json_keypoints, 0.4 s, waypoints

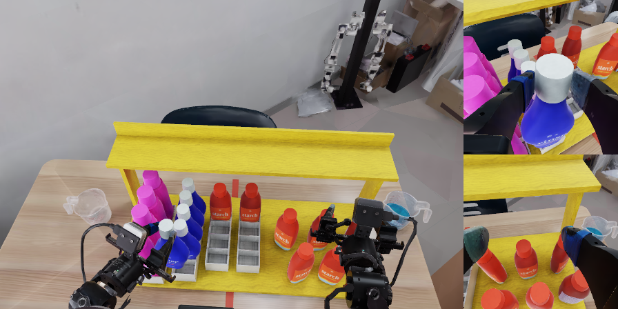R 319 -247 318, 95 -11 -30, -12 -99 1, 67. L 279 134 275, 86 -47 -20, -48 -88 -2, 32. Camera -79 -25 940, 65 4 -76, 5 -100 0
{"right": {"points": [204.7, -233.6, 353.1, 323.6, -204.0, 317.3, 313.5, -290.4, 317.9]}, "left": {"points": [175.5, 189.5, 299.2, 266.5, 110.8, 274.7, 291.3, 156.3, 275.6]}}

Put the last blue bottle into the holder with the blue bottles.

{"right": {"points": [204.7, -233.5, 353.2, 323.7, -203.7, 317.6, 313.5, -290.6, 318.1]}, "left": {"points": [176.8, 170.3, 261.5, 280.9, 114.2, 238.7, 288.8, 132.5, 238.7]}}
